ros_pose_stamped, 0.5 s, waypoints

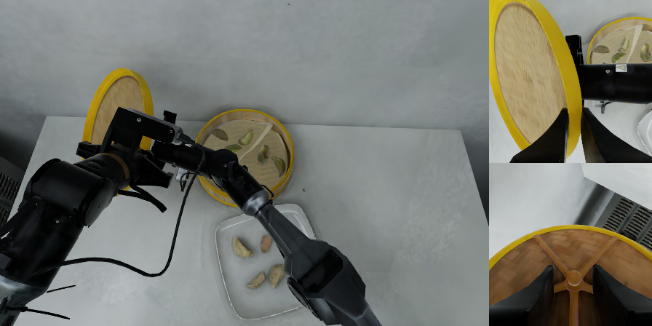R 485 243 201, 40 91 -13, -82 29 -50, 37. L 394 186 289, 61 0 -80, -28 -94 -21, 11. Camera 149 0 777, 43 1 -90, 2 -100 -1
right_pose: {position: {x: 0.4854, y: 0.2428, z: 0.2011}, orientation: {x: -0.561, y: 0.500, z: 0.204, w: 0.627}}
right_gripper: {position: 0.0375}
left_pose: {position: {x: 0.3939, y: 0.1856, z: 0.2893}, orientation: {x: -0.932, y: 0.170, z: -0.315, w: 0.055}}
left_gripper: {position: 0.0113}

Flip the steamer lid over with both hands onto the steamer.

right_pose: {position: {x: 0.4848, y: 0.2425, z: 0.2009}, orientation: {x: -0.564, y: 0.498, z: 0.206, w: 0.626}}
right_gripper: {position: 0.0000}
left_pose: {position: {x: 0.3939, y: 0.1856, z: 0.2894}, orientation: {x: -0.932, y: 0.170, z: -0.315, w: 0.055}}
left_gripper: {position: 0.0000}
